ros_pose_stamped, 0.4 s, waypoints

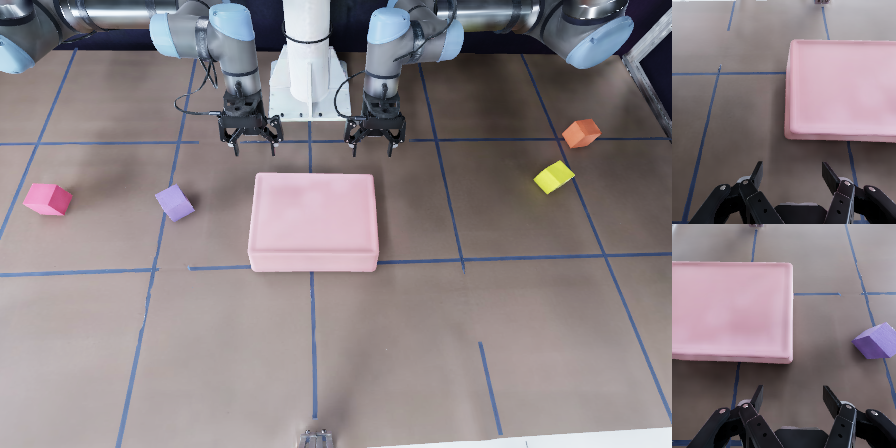R 336 -143 113, 30 -1 -95, -2 -100 0, 88. L 345 157 115, 30 0 -95, -2 -100 0, 88. Camera 857 1 807, -41 7 -91, 6 100 5
right_pose: {position: {x: 0.3357, y: -0.1428, z: 0.1131}, orientation: {x: 0.988, y: -0.009, z: 0.152, w: 0.002}}
right_gripper: {position: 0.0876}
left_pose: {position: {x: 0.3454, y: 0.1570, z: 0.1149}, orientation: {x: -0.988, y: 0.010, z: -0.152, w: 0.001}}
left_gripper: {position: 0.0876}

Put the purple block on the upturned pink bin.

right_pose: {position: {x: 0.3367, y: -0.1433, z: 0.1949}, orientation: {x: 0.999, y: -0.009, z: 0.050, w: 0.001}}
right_gripper: {position: 0.0874}
left_pose: {position: {x: 0.3470, y: 0.1566, z: 0.1970}, orientation: {x: -0.999, y: 0.006, z: -0.052, w: 0.002}}
left_gripper: {position: 0.0872}
